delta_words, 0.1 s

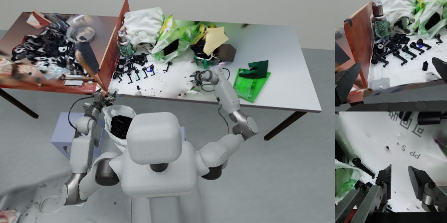R 148 1072 857, -43 76 48, 6 56 -83, 29. L -397 960 688, 21 24 95, 98 0 -22, 100. Camera 1136, -2 88 48, 100 2 0

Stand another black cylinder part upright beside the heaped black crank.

R right 49 down 10 away 11 tipnear 9 cw 14 tipleft 6 close 1
